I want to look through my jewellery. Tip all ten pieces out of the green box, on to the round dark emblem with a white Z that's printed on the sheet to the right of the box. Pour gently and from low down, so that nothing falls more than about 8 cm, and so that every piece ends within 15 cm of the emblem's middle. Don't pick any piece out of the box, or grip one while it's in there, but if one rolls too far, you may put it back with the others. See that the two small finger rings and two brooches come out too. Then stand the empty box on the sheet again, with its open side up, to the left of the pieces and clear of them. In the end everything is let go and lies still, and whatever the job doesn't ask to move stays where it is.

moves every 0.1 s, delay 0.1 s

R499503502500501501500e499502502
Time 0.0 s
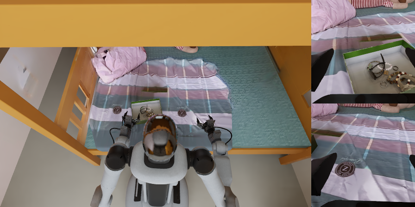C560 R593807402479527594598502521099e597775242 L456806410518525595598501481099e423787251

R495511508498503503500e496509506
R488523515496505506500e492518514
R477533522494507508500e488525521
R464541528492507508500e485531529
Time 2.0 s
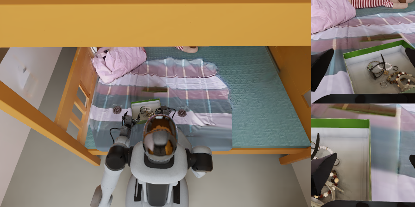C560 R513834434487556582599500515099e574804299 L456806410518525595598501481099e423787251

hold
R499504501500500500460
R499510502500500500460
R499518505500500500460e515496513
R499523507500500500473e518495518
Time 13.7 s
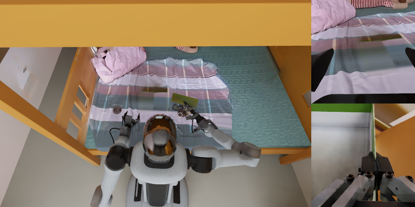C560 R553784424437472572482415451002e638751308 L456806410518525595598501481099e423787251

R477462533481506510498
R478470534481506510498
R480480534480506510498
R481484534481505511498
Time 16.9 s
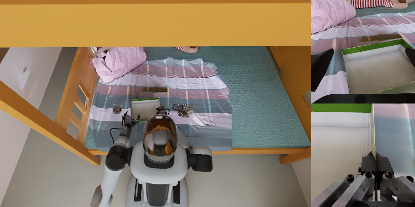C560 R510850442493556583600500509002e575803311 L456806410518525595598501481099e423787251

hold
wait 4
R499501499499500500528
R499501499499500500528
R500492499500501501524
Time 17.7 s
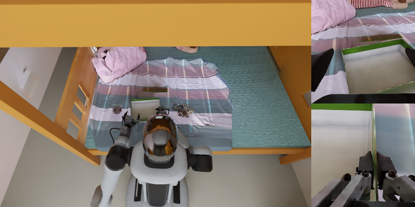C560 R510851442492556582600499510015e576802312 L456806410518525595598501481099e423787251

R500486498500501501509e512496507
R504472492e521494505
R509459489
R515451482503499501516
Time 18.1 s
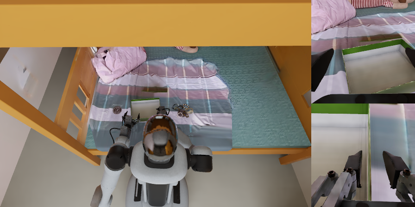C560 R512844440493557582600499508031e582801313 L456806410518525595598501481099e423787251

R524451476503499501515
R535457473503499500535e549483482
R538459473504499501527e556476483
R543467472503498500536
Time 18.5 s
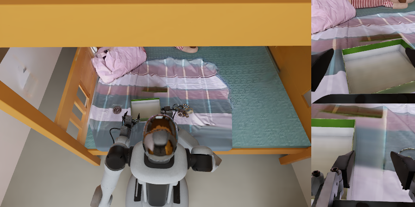C560 R523828430492554584600499510059e596796306 L456806410518525595598501481099e423787251

R543472471503498501524
R548476472503499501523
R549480471502499501512e553450470
R545484475501500500507e547448474
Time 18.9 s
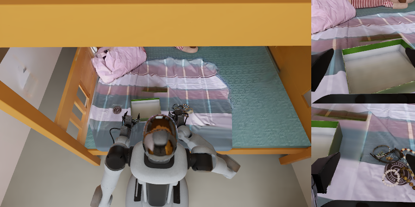C560 R542818418490551585599500512093e618782295 L456806410518525595598501481099e423787251

R540487478
R526491485
R517494491501499500500
R507496495
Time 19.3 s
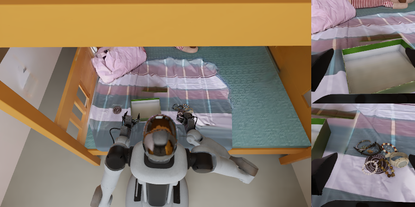C560 R557814411490551586599500512097e632764287 L456806410518525595598501481099e423787251

R503499498
R499498500
R499498500
R499498500
R499498500
hold
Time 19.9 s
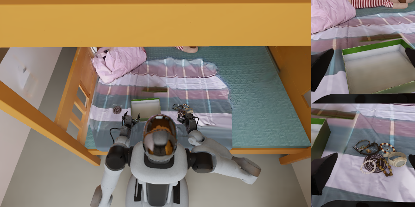C560 R558814410489550586599500513097e633761286 L456806410518525595598501481099e423787251

hold
hold
hold
hold
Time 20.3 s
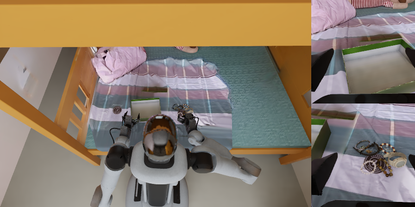C560 R558814410489550586599500513097e633761286 L456806410518525595598501481099e423787251

hold
hold
hold
hold
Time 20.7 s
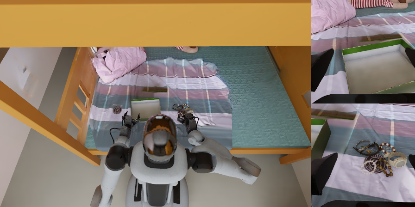C560 R558814410489550586599500513097e633761286 L456806410518525595598501481099e423787251

hold
hold
hold
hold
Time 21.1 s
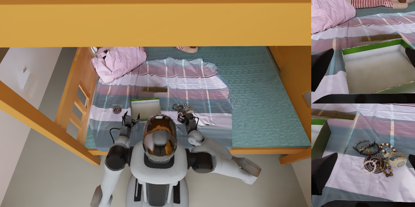C560 R558814410489550586599500513097e633761286 L456806410518525595598501481099e423787251

done
